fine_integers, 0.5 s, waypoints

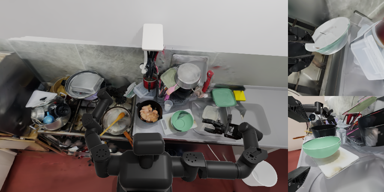R 363 -422 137, 39 81 -44, -19 -40 -90, 108. L 677 222 22, 39 -39 -83, -92 -27 -30, 33. Camera -154 10 1321, 54 2 -84, 4 -100 1
36343,-42190,13740,-19852,4564,-2868,10800,67750,22199,2166,22900,-18593,8815,3339

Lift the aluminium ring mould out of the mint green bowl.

36346,-42195,13760,-19861,4574,-2870,10800,68876,20769,-935,23000,-18392,8743,2604
